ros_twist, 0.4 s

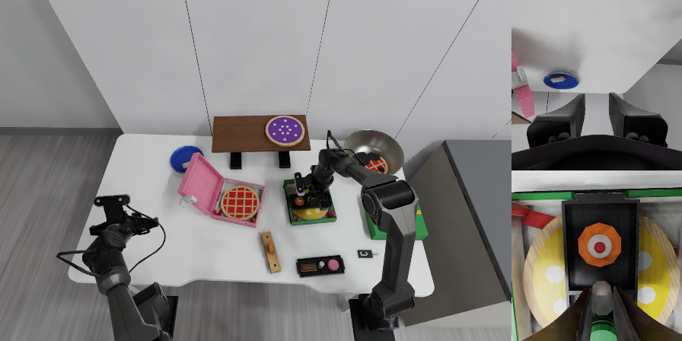R 360 -166 49, -3 16 -99, 100 8 -1, 15. L 219 374 209, 66 14 -74, -15 99 5, 25. Camera -131 37 982, 54 -1 -84, -1 -100 0

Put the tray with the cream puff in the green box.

right_twist: {linear: {x: 0.001, y: 0.002, z: -0.002}, angular: {x: 0.00, y: 0.00, z: 0.00}}
right_gripper: {position: 0.000}
left_twist: {linear: {x: 0.000, y: 0.000, z: 0.000}, angular: {x: 0.00, y: 0.00, z: 0.00}}
left_gripper: {position: 0.025}
